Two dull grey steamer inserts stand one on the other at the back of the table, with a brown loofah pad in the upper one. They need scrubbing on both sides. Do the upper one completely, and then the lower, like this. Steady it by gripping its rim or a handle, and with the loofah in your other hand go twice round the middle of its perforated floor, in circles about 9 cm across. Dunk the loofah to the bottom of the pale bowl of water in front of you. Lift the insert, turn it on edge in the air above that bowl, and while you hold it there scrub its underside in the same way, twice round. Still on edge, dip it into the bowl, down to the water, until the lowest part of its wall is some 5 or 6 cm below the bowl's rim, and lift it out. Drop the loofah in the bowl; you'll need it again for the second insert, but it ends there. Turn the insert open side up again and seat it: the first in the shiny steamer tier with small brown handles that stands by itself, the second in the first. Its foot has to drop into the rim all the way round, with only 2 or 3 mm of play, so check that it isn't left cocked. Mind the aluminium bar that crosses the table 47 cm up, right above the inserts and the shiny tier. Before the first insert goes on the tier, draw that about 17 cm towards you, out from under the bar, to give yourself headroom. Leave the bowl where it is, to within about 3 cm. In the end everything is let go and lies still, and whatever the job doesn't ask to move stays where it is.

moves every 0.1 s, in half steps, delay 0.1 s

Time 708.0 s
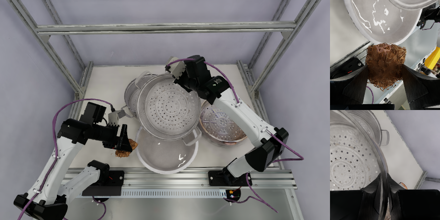C559 R519659382459554573558453567009 L458687313563577512576442471064

R485360466551460514492 L510454523508502481490
R482362466551460514492 L508456524510500480490
R480364460551458514492 L509456528509500478490
R479366448553452510492 L506456535506496478490
R477362435557450510492 L507456540503496478490
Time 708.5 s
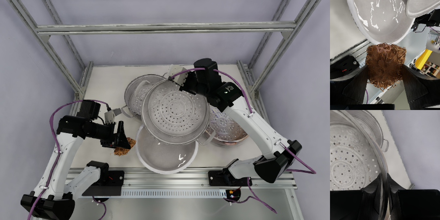C559 R519651374444547568536440572009 L456685315567574510574435484064

R475358429558448511492 L508458541503496478490
R473364423558446511492 L511458544505496476490
R467370422558444511492 L510460547505494476490
R462378419557442510492 L512460549505494476490
R459382416559442509492 L511458552506494475490
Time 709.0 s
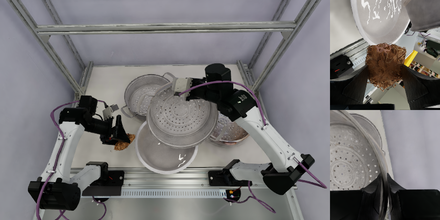C559 R517643363428539558514426566009 L456685320571570506570429498064

R461386414560444510492 L514460555505494476490
R461392412560444510492 L515460556505494476490
R464396412561444512492 L517460557506492475490
R464396415562444513492 L518460561506490475490
R462398416564446515492 L521460564506490475490
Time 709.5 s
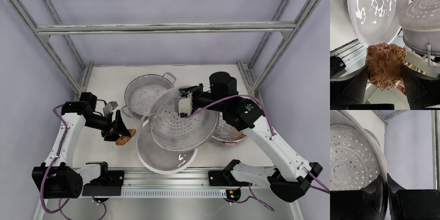C559 R511641351415534541491416553009 L457684325577564503564423510064

R459400416565446517492 L520460567505490474490
R455400416567446520492 L524458569505488474490
R453398418568446521492 L526456568507488472490
R452396419569446526492 L529452568507488472490
R452394419572446529492 L532450566506490471490
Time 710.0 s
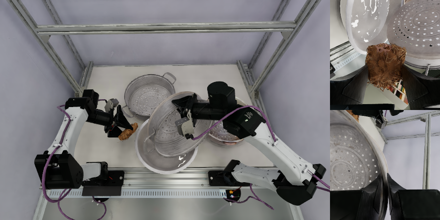C559 R505643339408533523476409535009 L459684331581558503556420522064

R452396419571446532492 L536450568502492469490
R453394420569448536492 L536448565502492469490
R465388436562460536492 L532448556508496474490
R470386443559464539492 L531446554508496474490
R474384449556468541492 L531444554508496474490
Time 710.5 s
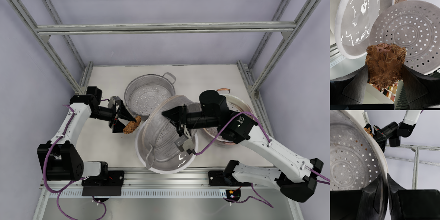C559 R496645329405531504470405511009 L463682337586550503546418535064

R476388451553470540492 L531446554507496472490
R478390454550470540492 L530448550508496474490
R486388461544476539492 L523450540513498478490
R492386469542480539492 L520452537513500478490
R494388475538484537492 L519454536512502479490
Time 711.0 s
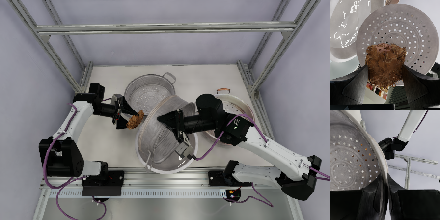C559 R492645324404528495472404498009 L467680342590544504538418542064

R495390476536486535492 L520456537509502478490
R495392476535486536492 L520454537510502480490
R495394476535486536492 L520450537512502479490
R496394478534488535492 L517450532516502481490
R497394480534488535492 L514452529518502481490
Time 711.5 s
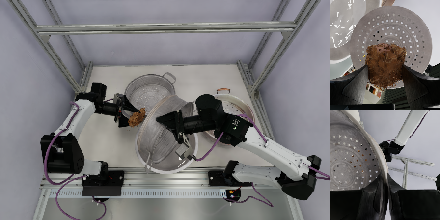C559 R492645323404527494473404495009 L469679345592540503533419548064

R497392480534488535492 L511454524521504484490
R498392481532490536492 L511458522522504486490
R500392483532490536492 L509460518520504487490
R500394483531490534492 L509460518520504487490
R502402486526492531492 L508462517519504488490
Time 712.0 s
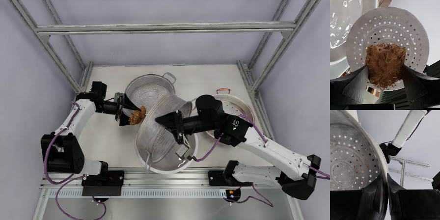C559 R491643322403525492476403491009 L470678346593537504531418548064

R503412490522496526492 L505472514516504491490
R504426495517498522492 L502486506509502496490
R502446499512500516492
R501472504507502510492 L500504500
R499494506 L500506500
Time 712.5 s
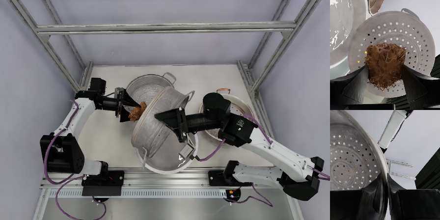C559 R491632320401514491488403480009 L471673348595532505527413541064

R498506507 L500506500
R498512507 L499506498
R498512507 L499506498
R498512507 L499504498
R499512506 L499504498
R498510504 L499506498
R498510504 L499504498
R498510504 L499504498
R497510502 L499504498
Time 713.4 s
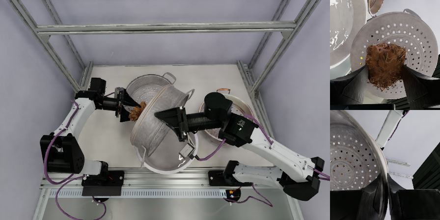C559 R491630320401512492490403479009 L471673348595532505527413541064

R498510501 L499504498
R498510501 L499504498
R498510501 L499504498
R498510501 L499504498
R498510501 L499504498
R498510501 L500504500
R498510501
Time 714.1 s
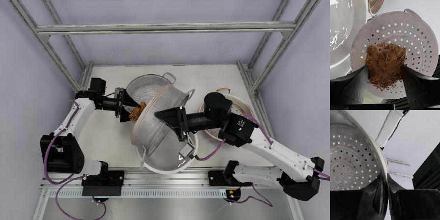C559 R491630320401512492490403479009 L471673348595532505527413541064

R498508501
R500508500
R500506500
R500506500
R500504500
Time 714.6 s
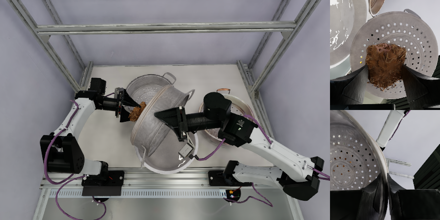C559 R491631320401513492489403480009 L470673348594533505528413541064

hold
hold
hold
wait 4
L514508492
L528514484500502500490
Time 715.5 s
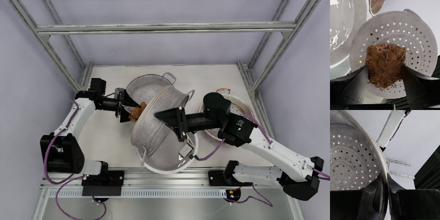C559 R491632320401513492488403480009 L471674348594533505528413541064

L547524472
L560518470506502501490
L571508485509500498490
L580498503509496498490
L580488523508492497490
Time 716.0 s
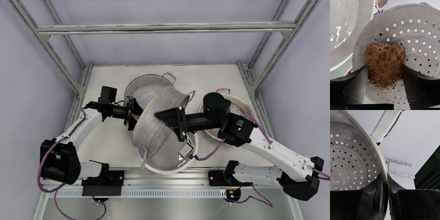C559 R491632320401513492488403481009 L481681340594534498532415542064

L576482531508490497490
R499494498 L563460551506490495490
R498486497505498506491 L555444561505494494490
R498484497505496506491 L545418564505496494490
R499480496506496508491 L537392557511496492490
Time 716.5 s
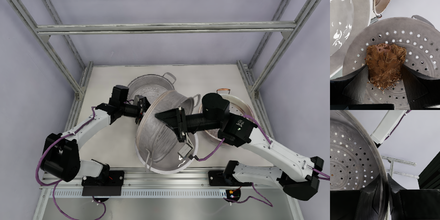C559 R491634321402516493485403483010 L493681346593536500532416544064

R499480496506496508491 L520382530511498492490
R499486496504496505491 L506384505505500494490
R499494496 L492394479
R498502497 L480394460499504496490
R497506500 L466406438501504494490
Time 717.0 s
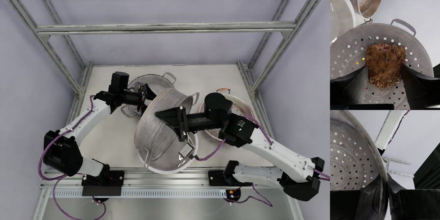C559 R491631320401512492490403480010 L494668351593536505531415542064

R497510502 L457410420504506492490
R497510510 L452434409508508491490
R498510511499506496491 L451460407506508491490
R500508513499506496491 L455502414501510492490
R502506509500506497491 L462532419495510494490
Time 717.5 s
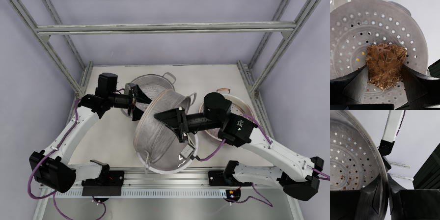C559 R491631319401512488491402480010 L486659341593536508530413540064

R503502508500506497491 L474552435495512494490
R503498508503506500491 L483560450498512494490
R504492509504506502491 L498562477502510493490
R503488508504506505491 L510560497507508492490
R502484503505502506491 L524548522511508492490
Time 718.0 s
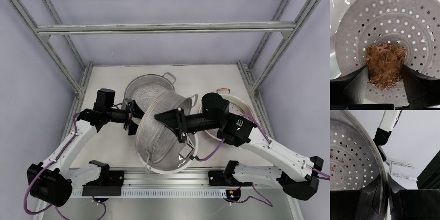C559 R491634320402515490486402483010 L482673332593537504531416545064

R502484499505500506491 L537540540511506492490
R500484497505498506491 L549522556508506491490
R501482492505496506491 L555508564507504492490
R499480488503494508491 L556482568508502494490
R499480488504494509491 L555454571511502494490
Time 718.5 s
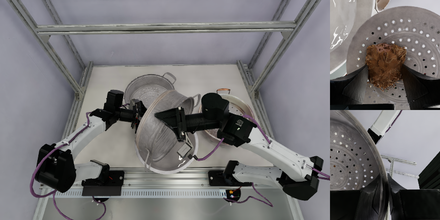C559 R491634321402517494484403483010 L488683339593536501531417546064

R500478490504494509491 L549418568517500492490
R500480490503494508491 L543396560516500491490
R498486491502494506491 L528386537513500490490
R495496494500494503491 L518384517505502494490
R494502495 L502392489
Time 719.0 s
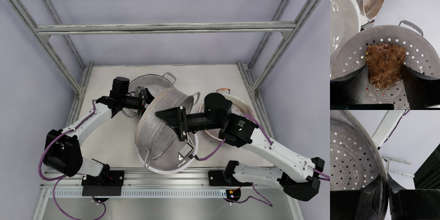C559 R492631321401513494489403480010 L494674351594535505530414541064

R495508496 L490394470499504496490
R494510499 L475406446499506496490
R495514504496500495491 L463408428502508493490
R496516508495504494491 L455420414506508491490
R498516514495506494491 L452436406507510490490
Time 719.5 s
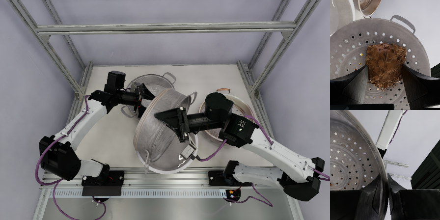C559 R491629318401511488492403479010 L491664348592538506531416545064

R498514514495508494491 L453470408504510489490
R500512513496508495491 L457508410501512492490
R502508509498506497491 L467540422497512492490
R503504510498508497491 L478554437497512492490
R504500509500506500491 L491562462500510493490
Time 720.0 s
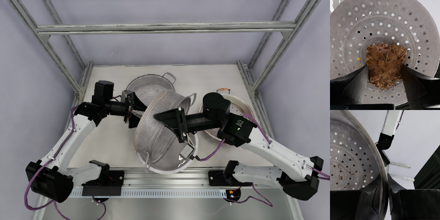C559 R491632319402513488489402481010 L483664335593536507530415542064

R503494508501506502491 L502562483504510492490
R502488506504504505491 L517552510508508491490
R500486500505500506491 L530546527511508492490
R500486497505498506491 L542530546508508491490
R500484493505496506491 L551520559507506492490
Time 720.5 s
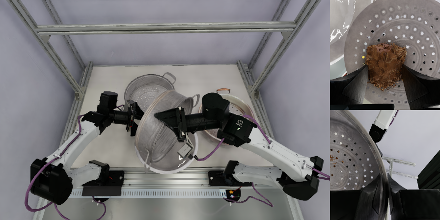C559 R491634321402516493485403483010 L484678334593536504531416544064

R500482490505494506491 L553496565508504494490
R499482488505494506491 L557470570511502492490
R500482490505494506491 L553434570514502492490
R500482490505494506491 L549408568516500491490
R500482490505494506491 L536390551516500491490
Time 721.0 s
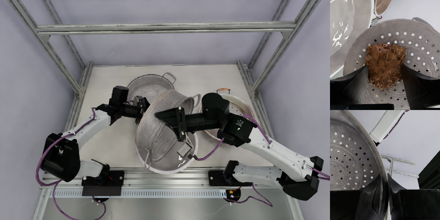C559 R491633322401516494486403483010 L492681347593536502532416545064

R500486490504494505491 L526384531510502493490
R498492491502494503491 L508388501504502495490
R498500494 L498390484
R496506498 L496418475499504496490
R496510501 L496434475501506494490
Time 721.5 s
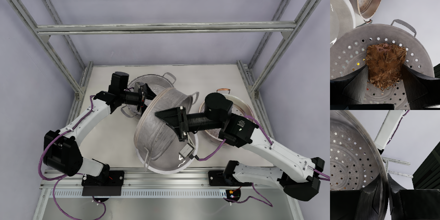C559 R491630320401511492490403479010 L494668351593537505531415543064

R495512504 L499442478504506492490
R498512507496502495491 L501444482506506491490
R497512510496504495491 L501444484508506491490
R499510508496504495491 L502444486510506490490
R498510507498504497491 L502448486510506490490
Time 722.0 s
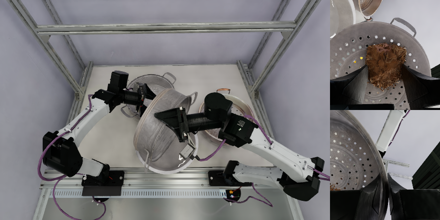C559 R491630319401511490491403479010 L494666351593538504532417545064

R498510507498504497491 L502458483508506491490
R499510508498504497491 L504468485506506491490
R499510508498504497491 L502474486504506492490
R500508507498504497491 L503478488502506493490
R499508506 L504480489502506493490
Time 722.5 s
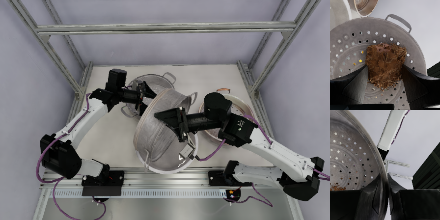C559 R491630319401512490491403479010 L493662350593536506530415542064

R501508504 L504484489502506493490
R501508504 L503488490501506494490
R500506503 L504492492502506496490
R500506503 L504494492500506497490
R500506503 L502496493
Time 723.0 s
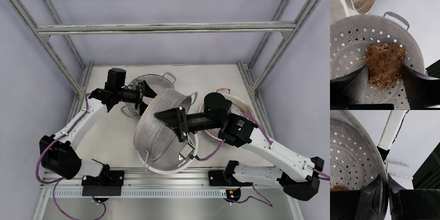C559 R491630319401512490490403479010 L494661350594534505529414541064

R500506503 L502498493
R498506501 L502500493
R498506501 L504500495
R500506503 L504500495
R500506503 L488502504
R500506503 L475502514
R498524501 L451502532
R500540503 L433512547
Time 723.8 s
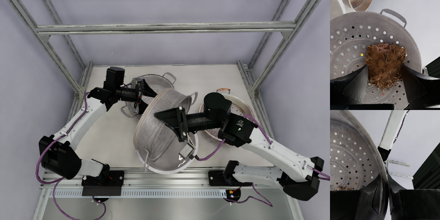C559 R491631320401512491490403480010 L492657349595532503528412539064

R501540502 L440532550493498508490
R504554499 L435556561490490513490
R506554495 L437566557488490517490
R508554494502502506491 L449560548489490516490
R512546493503502508491 L461558542489490516490
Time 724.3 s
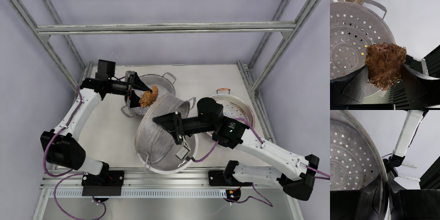C559 R489644321402517490485403483010 L484653355596526500525410535064

R514524492506502511491 L476560525488490517490
R514508492507500512491 L482556523488490517490
R513498490508500514491 L483554528488488517490
R513496490507500512491 L483554528489488516490
R514494489506500511491 L484550529489488516490
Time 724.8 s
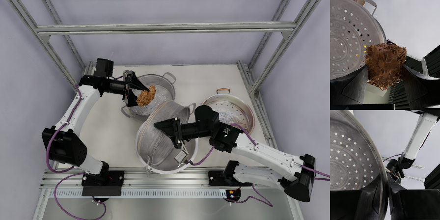C559 R489654322402518492484403483010 L481654355596527499526410536064

R514496489504500509491 L488542524492490513490
R513496490504498509491 L492532513496492511490
R513498490504498509491 L496518505499496508490
R513500490503498508491 L498510501
R512500489503498508491 L499506498
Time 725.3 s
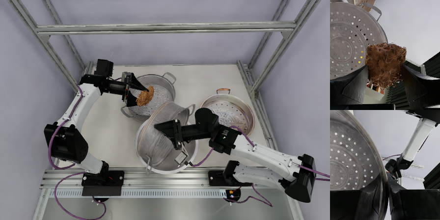C559 R489657322402516492485403482010 L480659359595533502529413540064

R512494489503498508491
R512488489503498508491
R512484489503498508491
R512482489503498508491
R513484488503498508491
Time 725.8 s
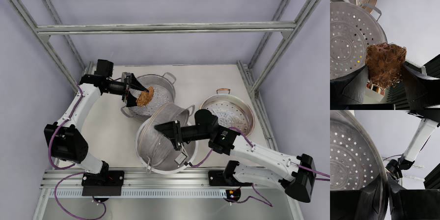C559 R489658322402516492485403482010 L480660359594534502530413540064

R513486488503498508491
R512486489502498506491
R507490492
R501496494
R498502497
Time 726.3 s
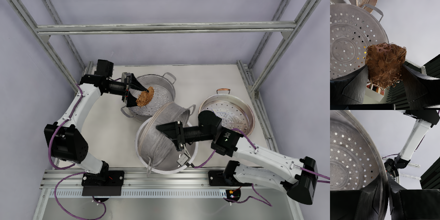C559 R491656320401513492489403480010 L480660359594534502530414540064

R499504498
hold
R500480500 L497504500506500501490
R500456500 L493510500514500505490
R501426502497502500491 L490518500522502509490
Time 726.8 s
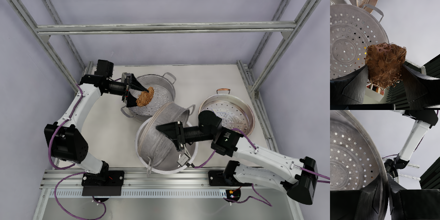C559 R491656320401513492489403480010 L479661359594534502530414540064

R505396504497504500491 L487522500531504514490
R506390505 L487526500534504515490
R513402510494510495491 L488532494537506520490
R519422516489516488491 L488536491542508523490
R517454520485516484491 L490528490538506521490
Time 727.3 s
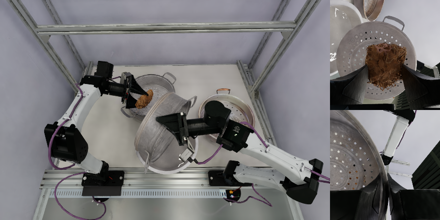C559 R492634319401509492493403478010 L478666359592540505537411525064

R526462525481522482491 L494530485540510523490
R536464531480528480491 L498536481542512526490
R546462538477534480491 L502542479547516530490
R556458541477540482491 L505546474548518531490
R562468543477542482491 L505544476552520533490
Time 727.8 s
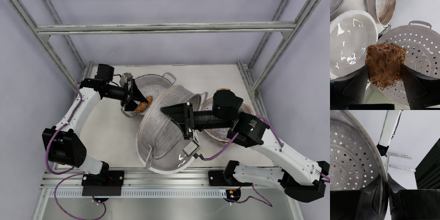C559 R497623322401513502487402485010 L477672356587549508549413505064

R564482545474544479491 L503542480554520532490
R565496547470546477491 L506542485557520533490
R566502548470548477491 L507542490557520533490
R569510546470548477491 L508542491557520533490
R574512545470550477491 L508540494557520530490
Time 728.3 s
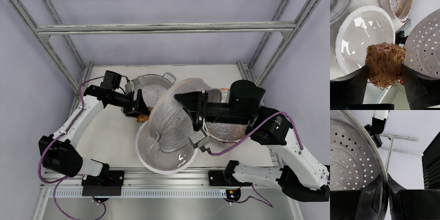C559 R508614327404519522480402498010 L478680348578561509562425477064

R576516545470550477491 L509542496557520530490
R575518544470550480491 L512542499557520530490
R577524543470550480491 L514540502559520529490
R574528539470548480491 L516540505559518529490
R573530538472548479491 L519542506558518527490
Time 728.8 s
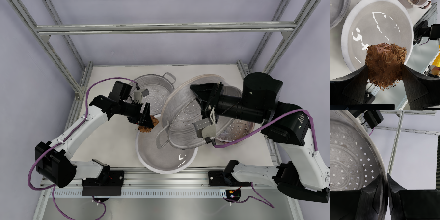C559 R520610333413527541476404514010 L480690342569571513567445450064

R571532535473546480491 L523542508558518527490
R566536531473544480491 L532548509559518526490
R563538528474540482491 L538552511560518523490
R551536522478534484491 L547554512557516520490
R539536516481526484491 L555552516554512515490
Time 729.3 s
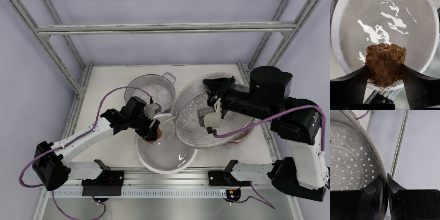C559 R529609337425535555476407527010 L484703335558579520563472428064

R530534513483520488491 L558544521547508510490
R521532512484516489491 L561552525542504506490
R517530510487514490491 L561558525535502504490
R514528509487512490491 L560556523533500500490
R513528508489512488491 L552534526526498495490
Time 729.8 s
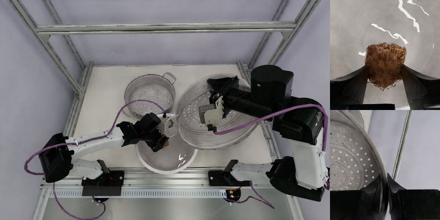C559 R532610338429538559477408531010 L492719331551581527555493417064

R513526508489510488491 L542524529524496492490
R510526507490510490491 L534518532520494490490
R511522504492506493491 L529524528517494490490
R507514500495504496491 L527526522514496492490
R504506499 L524514519514496492490
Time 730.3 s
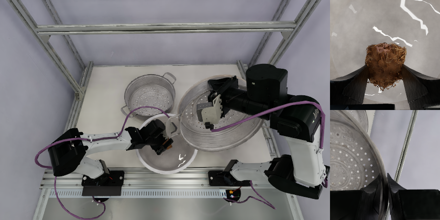C559 R534613339433544560474411537010 L494727332551580530555496417064

R502504499 L527506520514496492490
L526502521514496492490
L523506518512496493490
L518510517512496493490
L518510517511496494490
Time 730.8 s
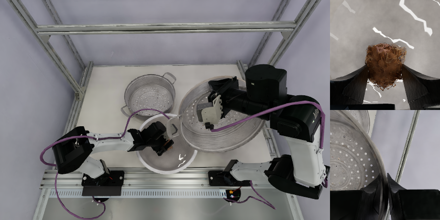C559 R534614339434545560474411538010 L495730332552579531555497417064

L519508516512496493490
L520502517511496494490
L519496516512496493490
L518492517511496494490
L518492517511496494490
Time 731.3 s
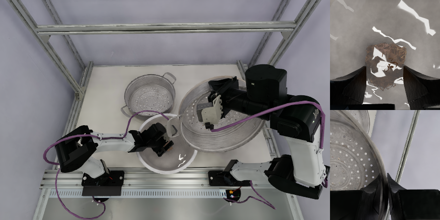C559 R534614339434545560474411538010 L495733332552579532555497417064

L516492515511496494490
L516492515511496494490
L515492514509496496490
L510494510506498498490
R497496500 L505496506
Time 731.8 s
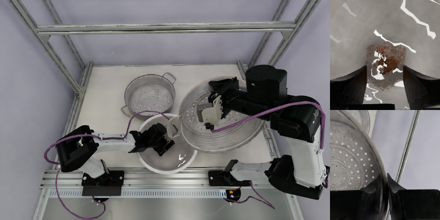C559 R534614339434545560474411538010 L497732334553577535556499417064

R497496500 L502496503
L504496502
L503496500
L503496500
L503496500
L503496500
L503498500
L503496500
L503496500
L503496500
L503496500
L503498500
hold
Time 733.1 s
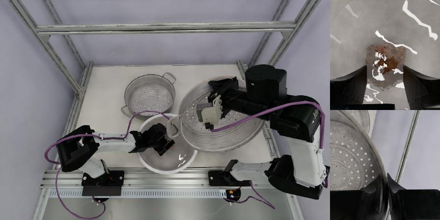C559 R534614339434545560474411538010 L497732334553577536556500417064

hold
hold
hold
hold
hold
R508502507498506504491 L499500498500500500521
